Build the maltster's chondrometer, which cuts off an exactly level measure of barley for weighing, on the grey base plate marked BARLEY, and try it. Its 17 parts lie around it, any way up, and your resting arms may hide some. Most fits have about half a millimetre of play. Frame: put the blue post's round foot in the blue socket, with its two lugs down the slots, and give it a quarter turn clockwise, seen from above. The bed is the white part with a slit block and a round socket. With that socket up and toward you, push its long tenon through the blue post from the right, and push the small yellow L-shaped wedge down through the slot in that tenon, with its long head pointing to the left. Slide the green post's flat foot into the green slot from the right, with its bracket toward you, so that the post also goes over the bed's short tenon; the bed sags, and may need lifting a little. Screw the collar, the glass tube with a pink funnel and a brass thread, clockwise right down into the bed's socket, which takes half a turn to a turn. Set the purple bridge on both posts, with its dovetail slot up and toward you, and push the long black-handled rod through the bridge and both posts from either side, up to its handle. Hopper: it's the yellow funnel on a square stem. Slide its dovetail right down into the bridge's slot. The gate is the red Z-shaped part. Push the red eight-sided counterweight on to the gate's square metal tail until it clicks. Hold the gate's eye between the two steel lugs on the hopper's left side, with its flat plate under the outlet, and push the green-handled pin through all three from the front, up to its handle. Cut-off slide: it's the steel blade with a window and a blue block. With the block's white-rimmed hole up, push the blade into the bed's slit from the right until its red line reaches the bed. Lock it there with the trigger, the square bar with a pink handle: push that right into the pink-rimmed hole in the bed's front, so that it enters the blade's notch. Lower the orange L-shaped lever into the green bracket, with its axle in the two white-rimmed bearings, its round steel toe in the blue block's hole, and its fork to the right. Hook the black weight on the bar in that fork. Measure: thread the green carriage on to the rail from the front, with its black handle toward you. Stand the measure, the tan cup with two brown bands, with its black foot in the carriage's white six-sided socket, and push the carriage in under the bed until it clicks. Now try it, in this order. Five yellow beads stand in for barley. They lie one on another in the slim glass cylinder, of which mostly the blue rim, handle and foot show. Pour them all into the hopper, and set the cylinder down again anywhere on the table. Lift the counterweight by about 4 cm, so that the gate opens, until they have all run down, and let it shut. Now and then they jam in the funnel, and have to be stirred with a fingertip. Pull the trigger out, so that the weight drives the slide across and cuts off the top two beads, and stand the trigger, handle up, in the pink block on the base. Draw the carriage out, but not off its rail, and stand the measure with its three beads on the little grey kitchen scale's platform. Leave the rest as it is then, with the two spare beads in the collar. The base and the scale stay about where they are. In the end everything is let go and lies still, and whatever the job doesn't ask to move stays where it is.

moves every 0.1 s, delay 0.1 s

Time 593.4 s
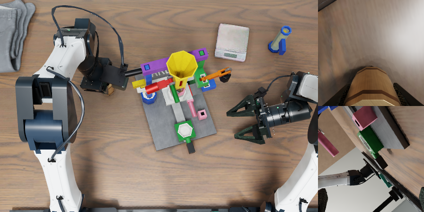C572 R553713305408537486538578451091 L461727337524597494479499402040

L478470485515479502490
L483474476514477502490
L489476472514477501490
L498476468513477500490
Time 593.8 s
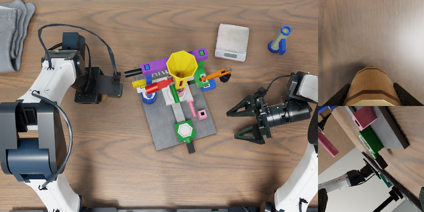C572 R553713305408537486538578451091 L457723329522597513498514401040

L504475467513477499490
L504478478510482499490
L511480480509485497490
L516482480510486496490
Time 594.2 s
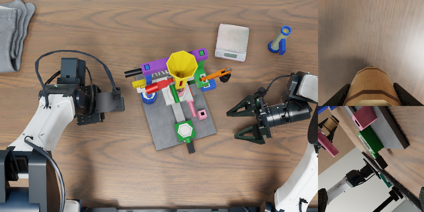C572 R553713305408537486538578451091 L460719317519594526518523404040

L519482476510487495490
L523481478509488494490
L525483480508488493490
L528485480506489492490
